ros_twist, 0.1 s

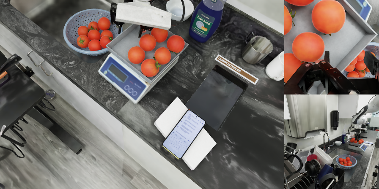R 486 -420 149, -8 15 -99, -61 78 17, 62. Camera 135 -717 672, 35 22 -91, 63 -78 6

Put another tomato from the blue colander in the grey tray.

twist: {linear: {x: 0.058, y: 0.131, z: 0.004}, angular: {x: -0.08, y: -0.01, z: -0.26}}
gripper: {position: 0.062}
